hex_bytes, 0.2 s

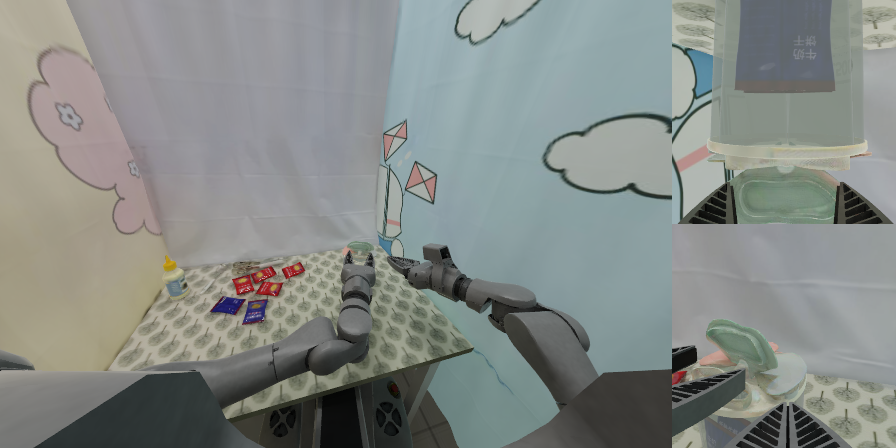R 205 411 544, -47 29 83, 87 0 49, 0. L 99 415 572, 16 10 98, -99 1 16, 68. Base. Camera 588, 1 45 89, 100 -2 0

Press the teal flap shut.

800800800800800800FFF6A782C8418FB9C58427B1800800800
